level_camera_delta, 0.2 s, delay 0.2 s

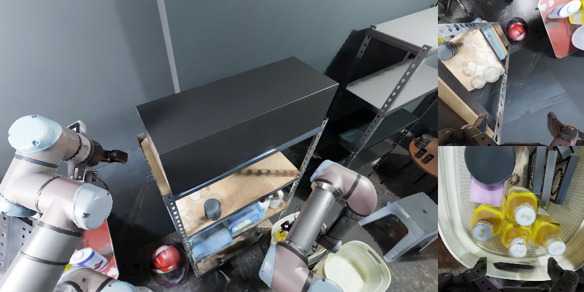R 396 1433 480, -33 93 -19, 50 0 -87, 88. L -367 569 446, 1 88 47, -100 1 0, 87. Camera 989, -1 75 66, 100 2 0

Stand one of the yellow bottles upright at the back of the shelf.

R500500500500500500500 L594473411499533466500
